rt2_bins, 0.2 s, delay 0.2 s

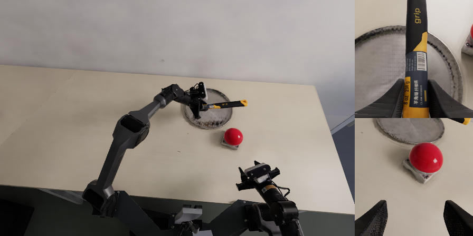R 162 -254 147, 78 22 -59, 40 -90 19, 61. L 465 -82 103, 19 -72 -67, -98 -20 -6, 25. Camera -112 27 959, 50 2 -86, 8 -100 2

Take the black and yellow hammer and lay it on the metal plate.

0 128 128 128 128 128 128 97 130 134 125 127 129 129 255
